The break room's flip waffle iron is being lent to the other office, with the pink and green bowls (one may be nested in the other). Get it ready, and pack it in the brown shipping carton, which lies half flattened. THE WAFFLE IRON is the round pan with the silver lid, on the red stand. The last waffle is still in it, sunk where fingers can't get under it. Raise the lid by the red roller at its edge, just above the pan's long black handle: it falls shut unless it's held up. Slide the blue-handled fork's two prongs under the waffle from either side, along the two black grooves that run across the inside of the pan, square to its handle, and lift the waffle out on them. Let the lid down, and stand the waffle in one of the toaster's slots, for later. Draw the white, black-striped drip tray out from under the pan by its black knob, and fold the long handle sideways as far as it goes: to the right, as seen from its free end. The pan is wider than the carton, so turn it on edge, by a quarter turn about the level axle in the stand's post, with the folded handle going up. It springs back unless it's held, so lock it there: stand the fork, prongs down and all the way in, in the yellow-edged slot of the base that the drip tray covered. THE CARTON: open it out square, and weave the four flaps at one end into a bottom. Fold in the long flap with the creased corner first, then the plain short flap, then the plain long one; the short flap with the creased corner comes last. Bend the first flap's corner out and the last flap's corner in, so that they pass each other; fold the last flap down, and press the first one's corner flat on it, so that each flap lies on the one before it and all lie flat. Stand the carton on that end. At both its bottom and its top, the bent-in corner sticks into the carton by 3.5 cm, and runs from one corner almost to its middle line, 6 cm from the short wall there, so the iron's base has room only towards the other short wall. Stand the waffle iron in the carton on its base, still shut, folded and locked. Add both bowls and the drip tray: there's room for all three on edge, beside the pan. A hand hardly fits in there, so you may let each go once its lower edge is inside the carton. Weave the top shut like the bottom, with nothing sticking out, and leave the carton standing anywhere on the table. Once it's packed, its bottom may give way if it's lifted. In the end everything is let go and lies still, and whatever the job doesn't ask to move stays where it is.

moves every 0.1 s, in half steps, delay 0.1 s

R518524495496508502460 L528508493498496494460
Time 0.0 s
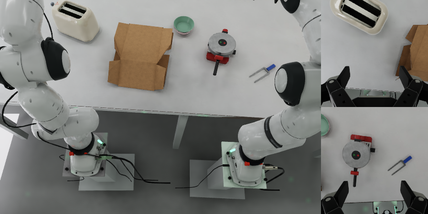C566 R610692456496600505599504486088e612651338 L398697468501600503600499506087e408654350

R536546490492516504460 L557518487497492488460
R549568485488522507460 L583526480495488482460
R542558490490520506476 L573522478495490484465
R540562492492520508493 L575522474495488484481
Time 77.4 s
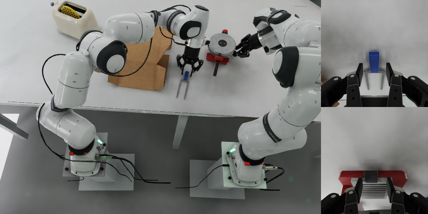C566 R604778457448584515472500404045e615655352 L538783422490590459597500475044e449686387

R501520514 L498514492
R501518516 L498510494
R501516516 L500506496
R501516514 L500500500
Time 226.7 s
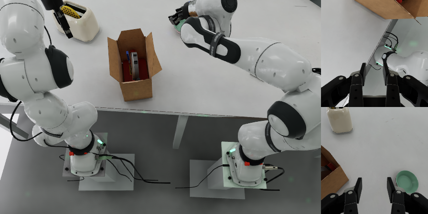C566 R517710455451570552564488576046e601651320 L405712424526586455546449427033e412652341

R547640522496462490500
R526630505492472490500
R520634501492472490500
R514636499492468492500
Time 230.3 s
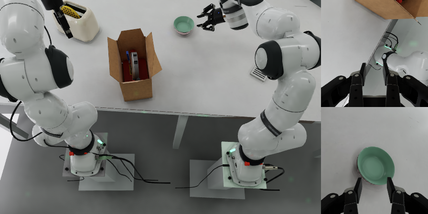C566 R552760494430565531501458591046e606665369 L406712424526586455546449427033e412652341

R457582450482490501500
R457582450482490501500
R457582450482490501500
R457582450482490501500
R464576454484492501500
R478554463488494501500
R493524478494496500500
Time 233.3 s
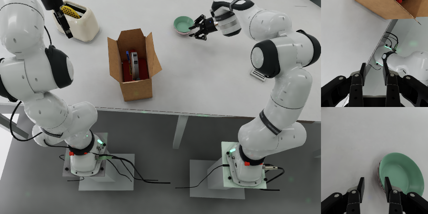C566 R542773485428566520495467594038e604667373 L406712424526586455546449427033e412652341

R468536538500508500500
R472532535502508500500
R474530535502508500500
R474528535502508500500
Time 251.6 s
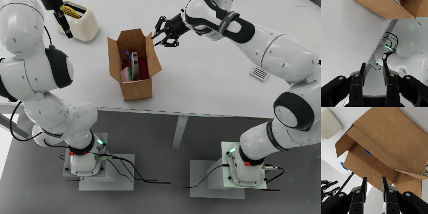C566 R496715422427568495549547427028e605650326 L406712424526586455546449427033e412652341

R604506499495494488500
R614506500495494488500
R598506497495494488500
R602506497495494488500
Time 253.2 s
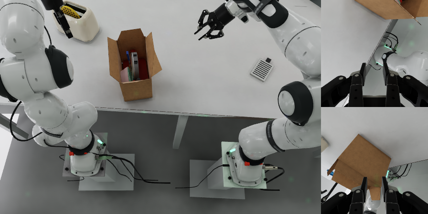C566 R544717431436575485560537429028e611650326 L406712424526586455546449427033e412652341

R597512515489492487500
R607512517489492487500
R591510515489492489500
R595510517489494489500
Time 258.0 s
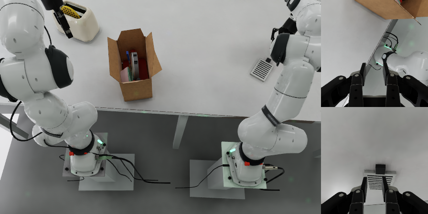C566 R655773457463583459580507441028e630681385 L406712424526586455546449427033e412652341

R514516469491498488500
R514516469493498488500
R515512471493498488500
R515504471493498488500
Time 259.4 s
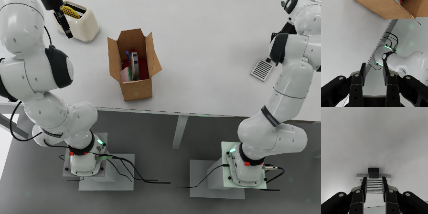C566 R657777453467583456582502442028e629680385 L406712424526586455546449427033e412652341

R504498496
R504498496
R504498496
R504498498
R504498498
R504498498
R504498498
R504498498
hold
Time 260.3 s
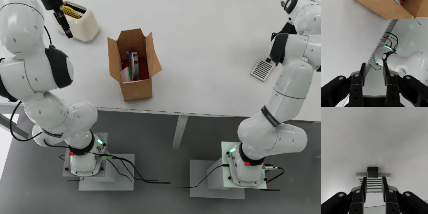C566 R657776453467583456582501443028e628680384 L406712424526586455546449427033e412652341

hold
hold
hold
hold
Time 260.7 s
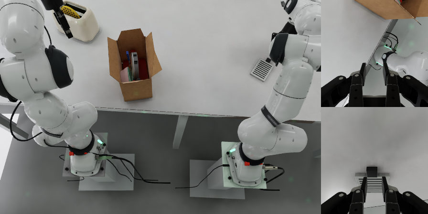C566 R657776453468584456581500442028e628680384 L406712424526586455546449427033e412652341

hold
hold
R490512495500502502516
R482524491500502502516
R482524491500502502515
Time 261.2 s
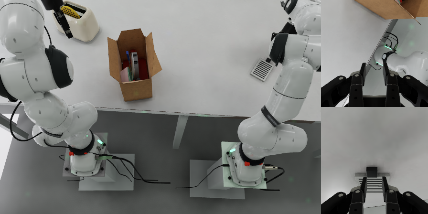C566 R657777452468583455581500442036e628680384 L406712424526586455546449427033e412652341

R479526489
R482522491
R486520491
R488512495
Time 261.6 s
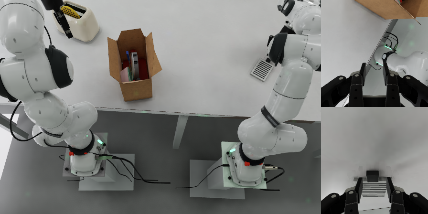C566 R655781451468583455581499442044e627679384 L406712424526586455546449427033e412652341

R490510497
R490510497
R488512497
R488514497
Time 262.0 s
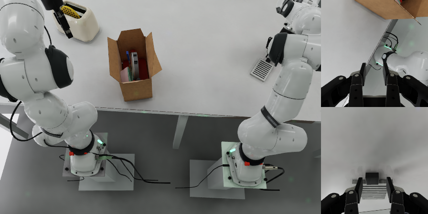C566 R654783449468583455581499441044e627678383 L406712424526586455546449427033e412652341

R488512497
R490508501
R492504502
R494500504
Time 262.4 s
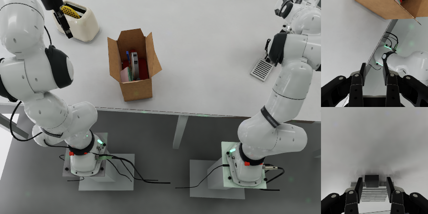C566 R653785448468583455581499441044e626678383 L406712424526586455546449427033e412652341

R494498506
R494498506
R494500506
R494500506
R494500506
R494500506
R494500506
R494500506
R494500506
R494500504
R494500504
R496500502
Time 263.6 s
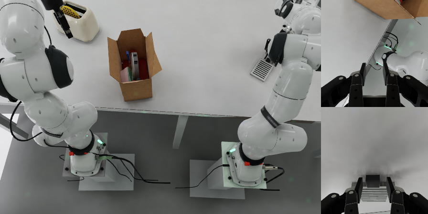C566 R653785448468583455581500441044e626678383 L406712424526586455546449427033e412652341

hold
hold
R496498502500500502460
R496496504500500502460
R496496504500500502460
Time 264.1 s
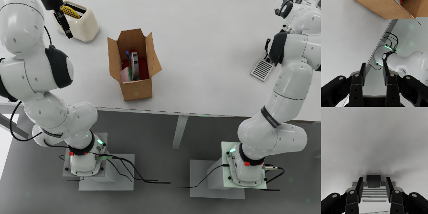C566 R653785448468583455581500441034e626678383 L406712424526586455546449427033e412652341

R498496502500500502475
R498470502500500502476
R498444502500500502476
R476414499502496504476
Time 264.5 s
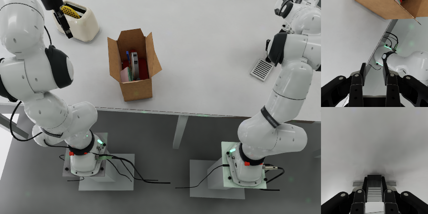C566 R652784449468584456581500441024e626677382 L406712424526586455546449427033e412652341

R456388494506490508490
R423378488511482511490
R401376483517476513490
R387382474519472515490
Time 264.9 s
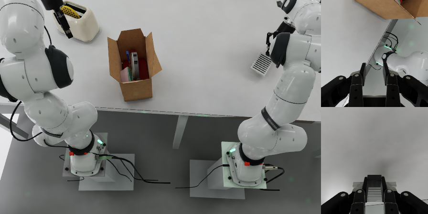C566 R646770451467585459583506445024e624671377 L406712424526586455546449427033e412652341

R382386468521470517490
R382390466521470517490
R386394468523472519490
R388396472523472519490
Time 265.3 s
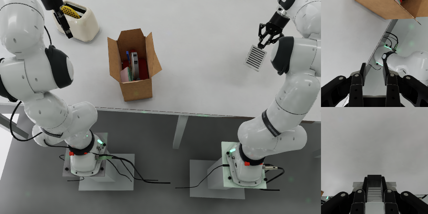C566 R628753449467587464589517458024e619662364 L406712424526586455546449427033e412652341

R391396473523472519490
R391398475523472519490
R391398477523470517490
R391396477523470517490
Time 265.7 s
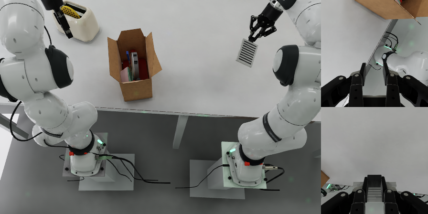C566 R611737447464588470592529473024e615655352 L406712424526586455546449427033e412652341

R391396477523470517490
R391394477523470519490
R393394477523470519490
R391398477523468519490
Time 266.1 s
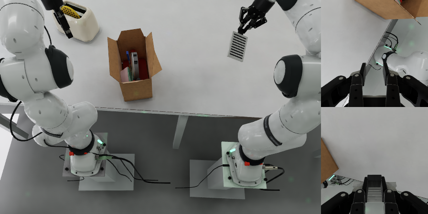C566 R593722445461589477592538491024e613652343 L406712424526586455546449427033e412652341

R389400480523468519490
R397416485523468517490
R407430491523470517490
R416444496523472515490
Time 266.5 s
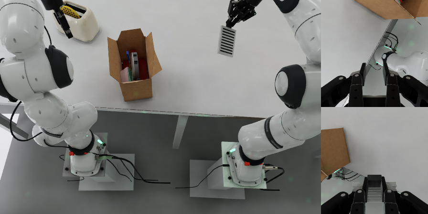C566 R575708441457588482589546509024e612651336 L406712424526586455546449427033e412652341

R418454502525472517490
R416458502525470517490
R424464502523472517490
R422466498523472517490
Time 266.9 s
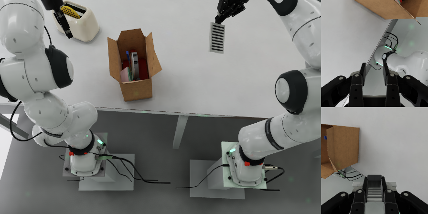C566 R562702441452587486583550527024e611650333 L406712424526586455546449427033e412652341

R420466498525472517490
R428470498523474515490
R424470496525474515490
R420470494525474517490
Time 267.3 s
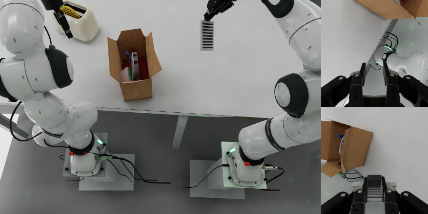C566 R549697440448585489574551543024e610650331 L406712424526586455546449427033e412652341

R426472494523476517490
R424470494523474517490
R422470494525472517490
R428470496523474517490
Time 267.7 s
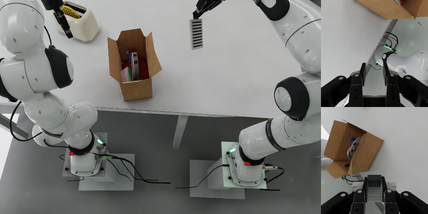C566 R537694439443582492565550557024e609650330 L406712424526586455546449427033e412652341

R424470496525474517490
R420468496525472517490
R426470498523474515490
R420468498523474517490
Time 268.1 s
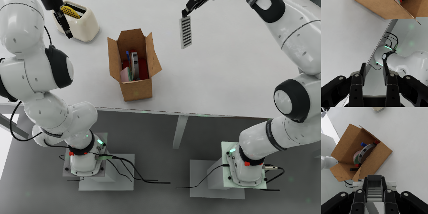C566 R525690437438578494553547571024e608650330 L406712424526586455546449427033e412652341

R416466500525472517490
R422468504523474517490
R416468506525472517490
R410466511525470517490
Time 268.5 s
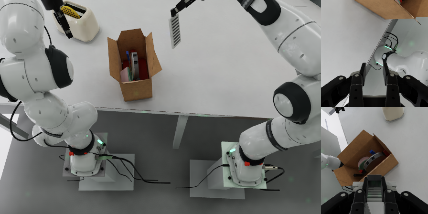C566 R513686435433574496540541582024e607650329 L406712424526586455546449427033e412652341

R417470514523472515490
R415476518525470517490
R413482520527466521490
R415490520531462522490
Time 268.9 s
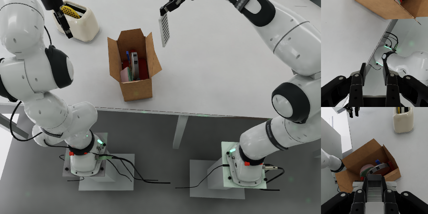C566 R502683433429570496526532591024e606651331 L406712424526586455546449427033e412652341

R417498520531462522490
R439498521523472517490
R445498521521474517490
R449496521521474517490
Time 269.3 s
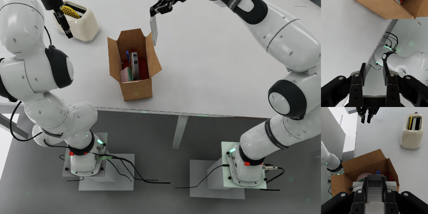C566 R493684433424565493509521597024e604651334 L406712424526586455546449427033e412652341

R451494519521474517490
R459494520517480513490
R461494520515484511490
R463492520513484511490
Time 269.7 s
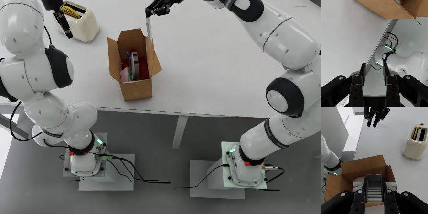C566 R488685433422561491498512599024e602652336 L406712424526586455546449427033e412652341

R463492518513484511490
R463492518513484511490
R463492520513484511490
R463494520511484511490
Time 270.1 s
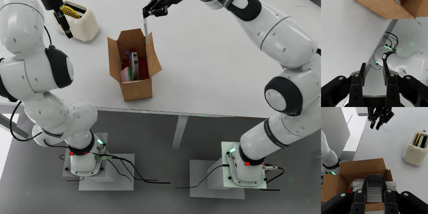C566 R486685432420559489491506599024e601652337 L406712424526586455546449427033e412652341

R467492520508488510490
R473492519504492508490
R477490519504494508490
R481488519502496506490
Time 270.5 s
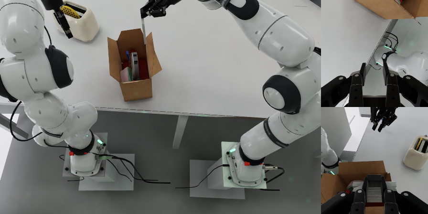C566 R483686433420558488487502599024e601652339 L406712424526586455546449427033e412652341

R481488519502496506490
R483488519502496506490
R483490519502496506490
R483490519502496506490
R483490519502496506490
R483490519502496506490
R483490519500496506490
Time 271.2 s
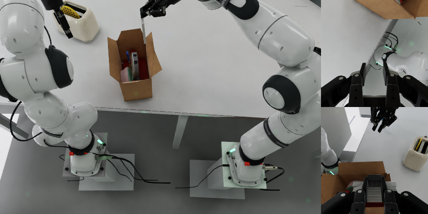C566 R483686433419558488486502599024e601652339 L406712424526586455546449427033e412652341

R485492517
R489496513
R492496508
R494496504
